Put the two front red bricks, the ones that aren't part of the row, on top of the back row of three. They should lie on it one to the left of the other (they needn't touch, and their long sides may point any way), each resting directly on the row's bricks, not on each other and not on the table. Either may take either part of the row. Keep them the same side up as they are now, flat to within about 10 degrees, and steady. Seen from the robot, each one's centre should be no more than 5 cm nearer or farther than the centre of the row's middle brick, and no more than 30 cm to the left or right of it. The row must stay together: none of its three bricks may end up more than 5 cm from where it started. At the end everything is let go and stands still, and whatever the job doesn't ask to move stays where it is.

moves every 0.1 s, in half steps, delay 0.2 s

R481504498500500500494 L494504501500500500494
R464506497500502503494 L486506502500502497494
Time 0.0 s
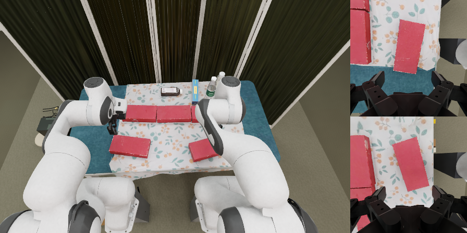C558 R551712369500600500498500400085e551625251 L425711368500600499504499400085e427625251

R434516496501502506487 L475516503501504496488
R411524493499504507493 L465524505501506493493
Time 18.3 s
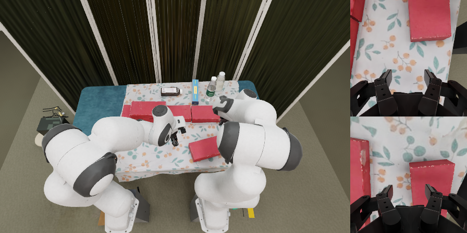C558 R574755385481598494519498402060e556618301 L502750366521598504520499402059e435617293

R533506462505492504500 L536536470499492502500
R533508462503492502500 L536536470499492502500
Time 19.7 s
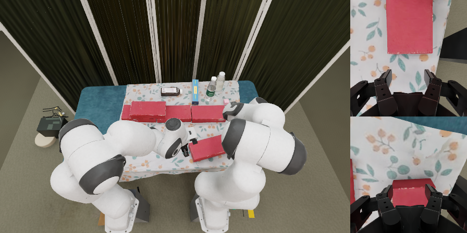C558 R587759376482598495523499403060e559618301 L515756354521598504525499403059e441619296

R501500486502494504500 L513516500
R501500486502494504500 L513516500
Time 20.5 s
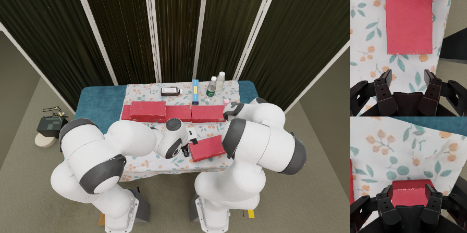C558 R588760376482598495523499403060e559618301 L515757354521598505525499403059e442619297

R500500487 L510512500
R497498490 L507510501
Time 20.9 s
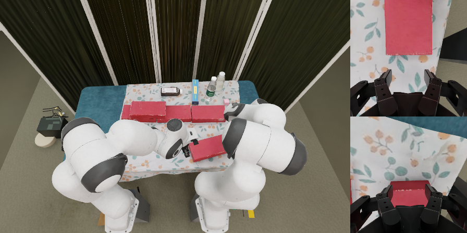C558 R589760374481598494525499403060e560618301 L516757354520598504525499403059e442619298

R493494502 L507508501
R493494502 L507508501
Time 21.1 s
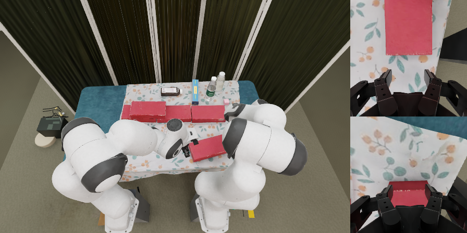C558 R589760374481598494525499403060e560618301 L516757354520598504525499403059e442619298

R493494502 L507508501
R493494502 L506508502
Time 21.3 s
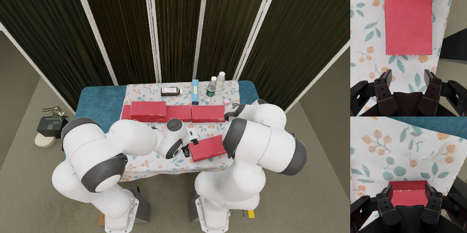C558 R589761374481598494525499403060e560618301 L516757354520598504525499403059e442619298

R493494502 L503508502
R493494502 L499506504
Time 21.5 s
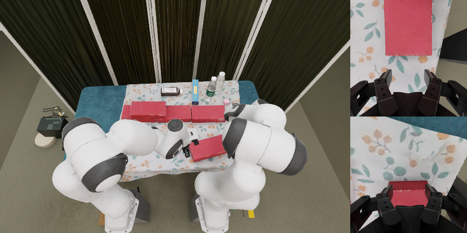C558 R589761374481598494525499403060e560618301 L517758354520598505526499403059e443619298

R493494502 L496502505
R493494502 L496500505
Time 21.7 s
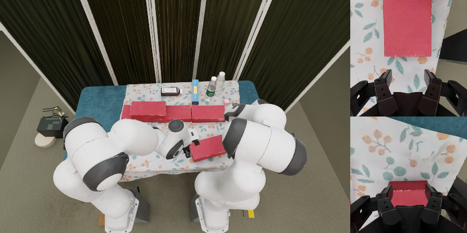C558 R589761374481598494525499403060e560618301 L517758353520598504526499403059e443619299

R494494501 L496500505
R494494501 L496500505
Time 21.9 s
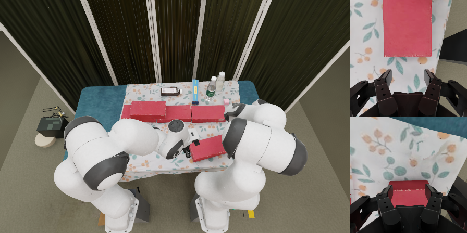C558 R589760374481598495525500403060e560618301 L517759353520598504526499403059e443619299

R496496499 L496500505
R496498499 L496500505
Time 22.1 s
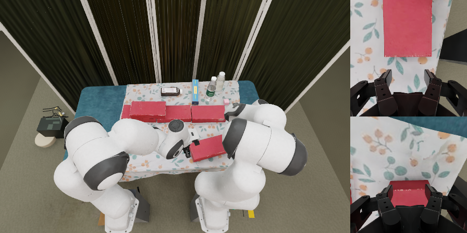C558 R588760374480598495525500403060e560618301 L517759354520598504526499403059e443619299

R496500499 L496500505
L498500503
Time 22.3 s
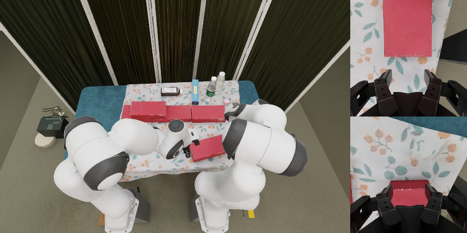C558 R588760374480598495525500403060e559618301 L517759354520598504526499403059e443619299

hold
hold
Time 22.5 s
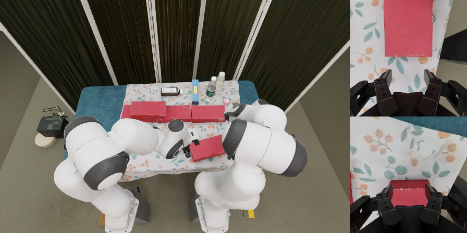C558 R588760374480598496524500403060e559618300 L517758354520598505526499403059e443619299

hold
hold
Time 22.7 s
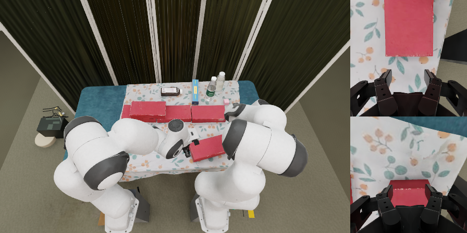C558 R588760374480598495524500403060e559618300 L517758354519598505526499403059e443619299

R502522501 L504522498500498500500
R504544501500498500500 L507544498
R506574502 L505572497
R509598505 L504594495
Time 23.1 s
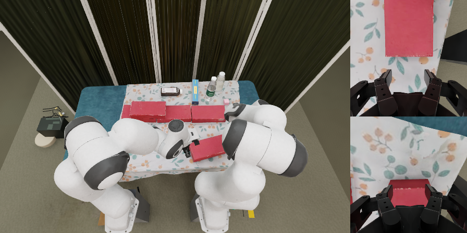C558 R588760374480598496525501403060e559618301 L517759354520598505526500403059e444620300

R511606506 L501594496
R512604507497498495500 L500588500
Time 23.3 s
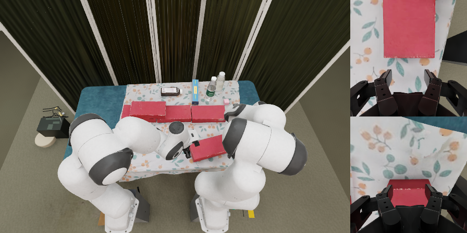C558 R587763373478598497525502403060e560619303 L518763354520598506527500404059e446621304

R502582507497498495500 L508562506
R495560509 L518540512
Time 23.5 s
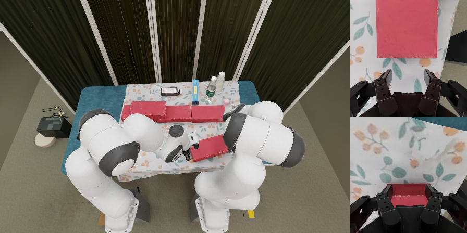C558 R587769373478598496525502403060e561620308 L518771353520598505527500404059e450624309

R484536510 L532518515
R480520509 L539504515
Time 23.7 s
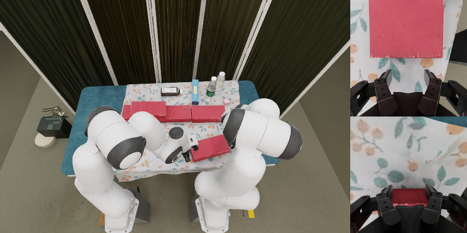C558 R587775371479598495525501403060e562622313 L518776353520598504527499404059e453626314

R475512506 L540496514
R474510500 L538494513
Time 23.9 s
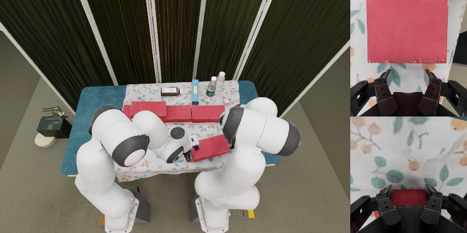C558 R585777372479598494526500403060e563623315 L520778354520598504527498404059e456628316

R474506497 L531490509
R471502495 L531486509
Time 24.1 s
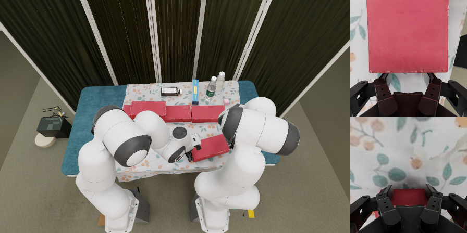C558 R584777372479598495526501404060e562623315 L522778355520598504527499404059e457629316

R471486495 L531472509
R471472492 L531456509
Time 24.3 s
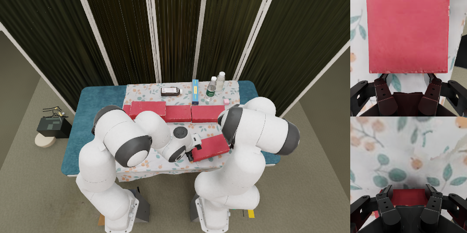C558 R584777372480598496526501404060e562623315 L522778355519598504528499404059e457629316

R471444492 L531428506
R470422489 L531400506
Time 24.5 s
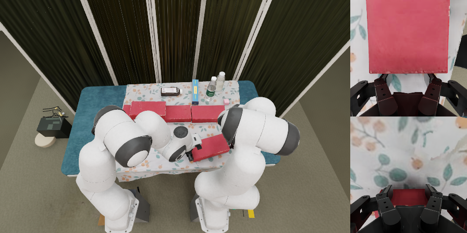C558 R584776373480598496527502404060e562622315 L522778355518598504528498404059e457629316

R470404486494502501500 L529374502505502497500
R470394484494502501500 L529354502507502495500
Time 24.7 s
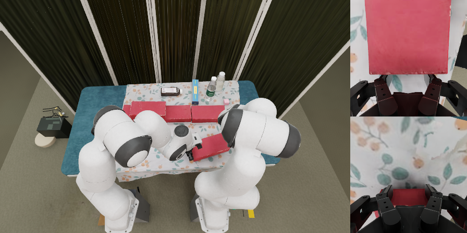C558 R584773374481598497527503404060e561621312 L522777356518598503528498404059e456628315

R471404479493504499500 L527360498506504492500
R470420476493504499500 L527370496506504492500
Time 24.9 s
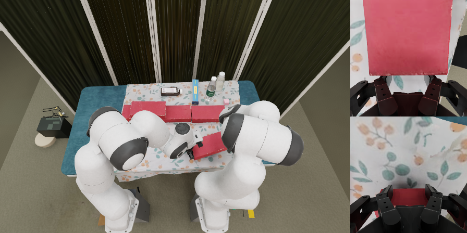C558 R584767374481598498527503404060e560619305 L523771356517599502529498404059e454626312

R470454474490504500500 L526402493506504492500
R470482474490504500500 L527430488505502491500
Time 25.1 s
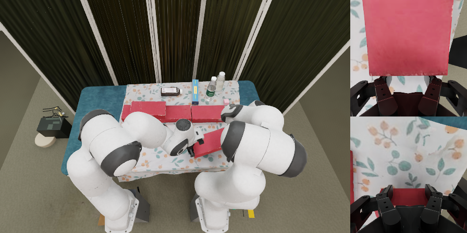C558 R584758375481598499527504404060e558618298 L523764357516599503528498404059e450623307

R471504472487502500500 L528452487505502491500
R471514472487502500500 L530462488503502492500
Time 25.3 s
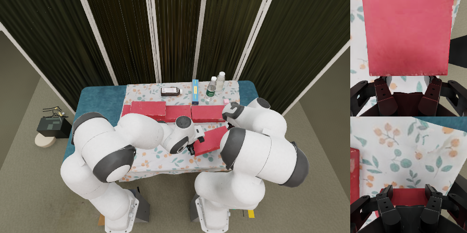C558 R584753375481598500527505404060e557617293 L522759357516599504528499404059e447621304

R473514473487502500500 L530462488503502492500
R473514476487502500500 L532462489505502491500
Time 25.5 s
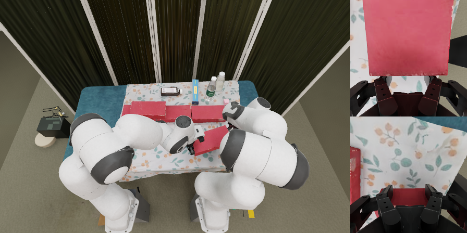C558 R584753375481598500527505404060e556617292 L522758357516599504528499404059e446621303

R473512476487502500500 L532462489505502491500
R475512477487502500500 L532462489505502491500
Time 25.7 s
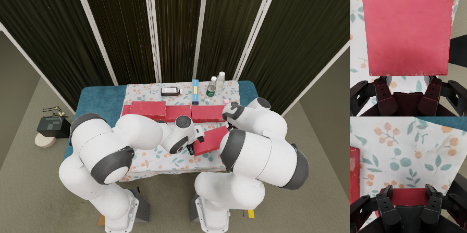C558 R584753375480598500527505404060e556617292 L522758357516599503528499404059e446621303

R473508486488504498500 L529458502505504491500
R471506495488506498500 L527454514505504491500
R468500515488508498500 L523448539505508491500
R465494534488510498500 L520442562505510491500
R463496553489512501500 L517444585503512490500
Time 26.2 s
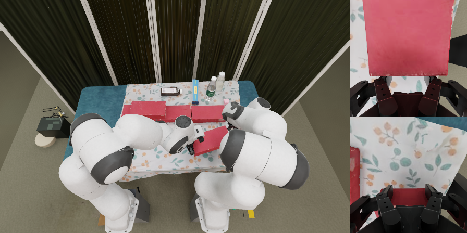C558 R584753375481598500526505404060e556617292 L522758358516599504528499404059e446621303

R461502566489512501500 L514450598502514491500
R462512557488510503500 L518458583502512491500
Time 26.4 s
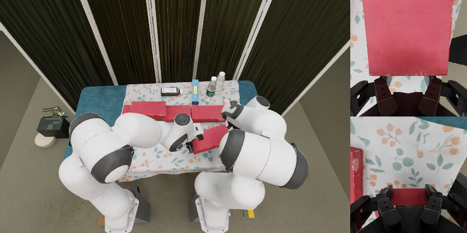C558 R583751377481598500524505403060e556617292 L521757361516599504526500403059e445621303

R463522560488510503500 L520470585500510490500
R466528562486512504500 L522478589499512492500
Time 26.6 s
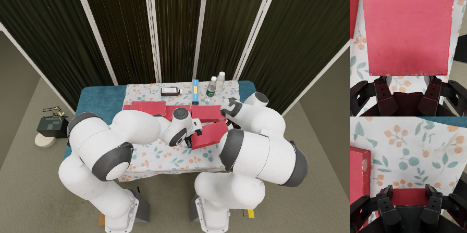C558 R582749382482598502522506403060e556617293 L519754368516599504523500403059e445621304

R468528554486510504500 L525482578497510490500
R467526561488510503500 L524482585497512490500
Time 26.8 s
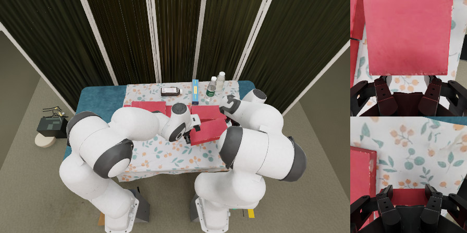C558 R581749387482598502520505402060e556617297 L518753374516599504521501402059e445621306

R467524568488512503500 L525484591497512490500
R467522558489510504500 L526482580497510490500
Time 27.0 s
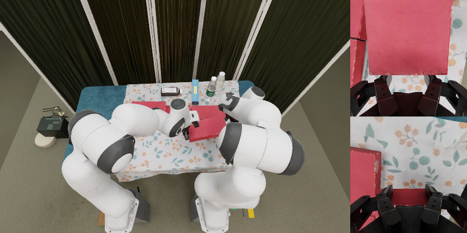C558 R580749391482598502517505402060e557618300 L516753379516599504519501402059e445622309

R465520564489510504500 L524482585499510492500
R465520567489510504500 L524482588499512492500
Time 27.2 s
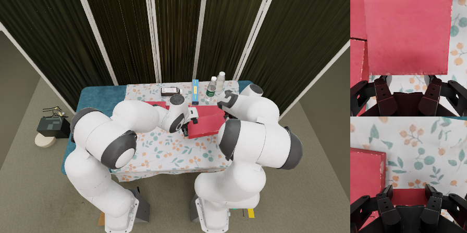C558 R579750395482598502515504401060e557619304 L515753385516599503516501401059e446623312

R467520558489510504500 L527480578500510490500
R466520565489510504500 L525480584499512492500
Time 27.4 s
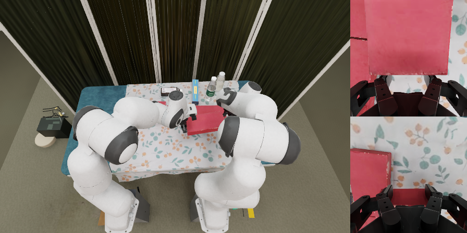C558 R578750400482598502513504401060e558619307 L514753391516599503515500401059e447625315

R465522569490512503500 L524480588497512490500
R467522561490510503500 L527480578497512490500
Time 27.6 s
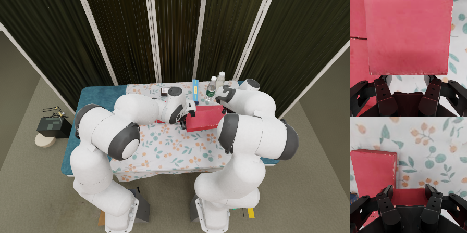C558 R577749404481598502511504401060e558620310 L513753397516599502513500401059e447626318

R465522567490510503500 L525480584499512492500
R464522571492512504500 L524480588499512492500
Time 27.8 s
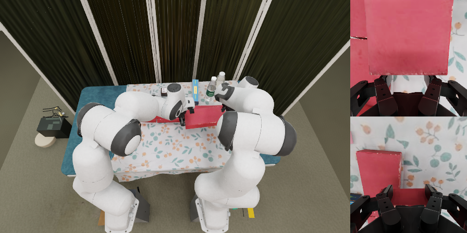C558 R576749408481598502508504400060e558621313 L512753403516599502510500401059e447628322

R466520562492510504500 L529480576499512492500
R467526568492510504500 L528484584499514492500
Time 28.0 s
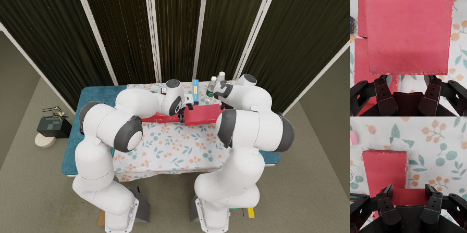C558 R575750413482598502506504400060e558622316 L511754409516599501509500400059e448629325

R466530572492512504500 L527488588499514492500
R467530564490510503500 L529488576499514492500
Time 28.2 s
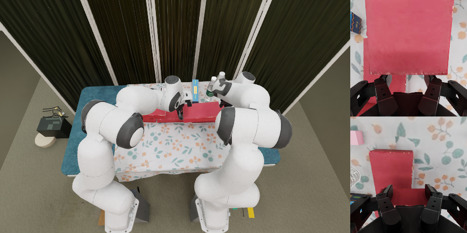C558 R574750417481598503504504400060e558624319 L510754414517599501507500400059e448632328

R469548555490508503500 L530506565501512493500
R470560545492508504500 L534518550501510493500
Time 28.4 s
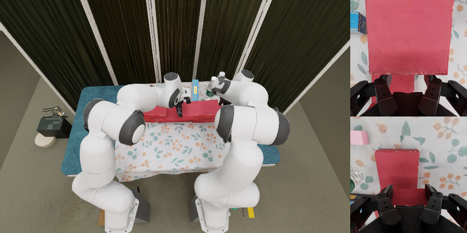C558 R574750421481598503502504400060e559625322 L509754420517599500505499400059e448634332

R474558533492506504500 L537514534501510493500
R476562524493504502500 L539516521501508493500
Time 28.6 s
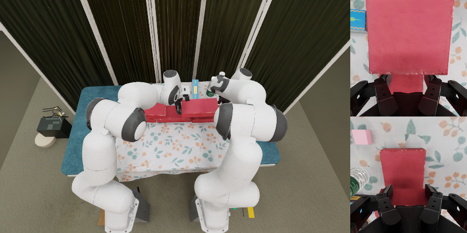C558 R573752425481598503500503400060e559627326 L508756425517599499503499400059e449637335

R478558518494504501500 L540510514503508492500
R478554515 L541506510503506492500
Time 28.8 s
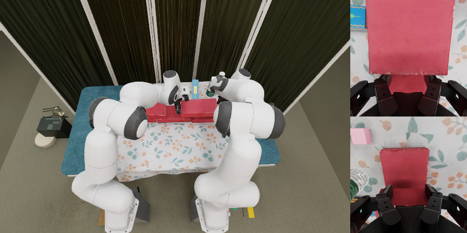C558 R572755426480598502499502400060e559629329 L508760427517599499502498400059e450639338

R478544515 L539496508505506491500
R478540515 L541492510505506491500
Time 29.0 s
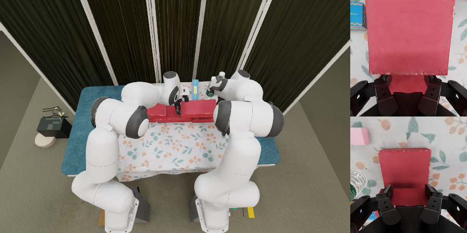C558 R572758426480598501499501400060e559630331 L508763427517599498502497400059e450641340

R478538515 L541490510505506491500
R480538515 L541490510505506491500
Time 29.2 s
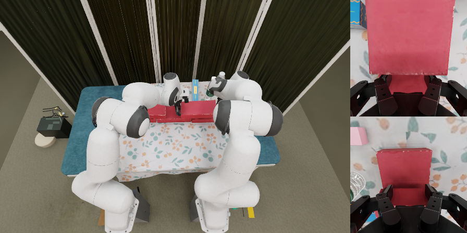C558 R572760426480598501499501400060e559631332 L508765427517599498502497400059e450642340

R480540515 L542492508505506491500
R482540514 L539492508505504491500
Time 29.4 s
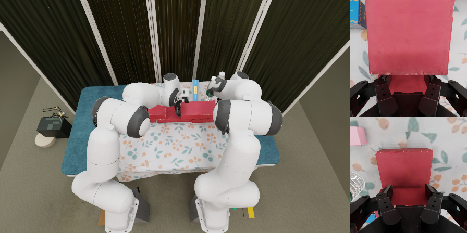C558 R572761426480598501499501400060e560631332 L508766427517599498502497400059e451642341

R483540515 L537496509505504491500
R483534515 L538496507505504491500
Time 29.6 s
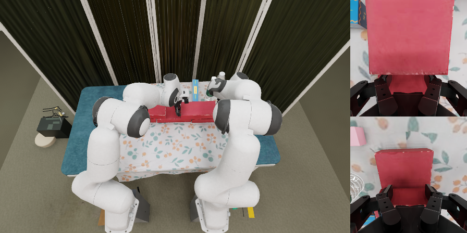C558 R572762426481598501498500400060e560632333 L508766427517599498501497400059e451642341

R483528515 L538494507503504492500
R480524515 L536494506503506492500
